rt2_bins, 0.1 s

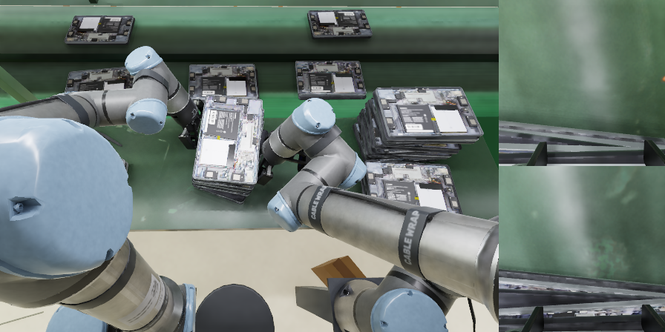R 397 -41 65, 7 33 -94, -98 22 0, 88. L 503 125 58, -8 -33 -94, 98 -22 -1, 88. Camera 78 -2 771, 41 -2 -91, -1 -100 1

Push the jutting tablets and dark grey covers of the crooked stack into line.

0 129 127 127 128 128 127 0 128 130 127 128 128 127 0
